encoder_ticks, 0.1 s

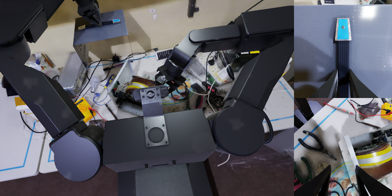R joints -108 39 96 -125 -83 46 43, 337 -47 172, -19 48 -86, 71 67 22, 44. L joints 127 -28 -122 59 135 -60 -89, 613 171 330, 2 -23 -97, -100 -9 0, 18. Torso joints 163. Base. Camera -27 1 697, 54 2 -84, -10 -99 -9
815,2494,3141,627,1104,2573,2537,44,3490,1727,663,2724,3579,1365,1030,18,163,0,0,2048

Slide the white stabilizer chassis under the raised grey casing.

773,2457,3179,647,1192,2598,2420,44,3490,1727,663,2724,3579,1365,1030,0,163,0,0,2048
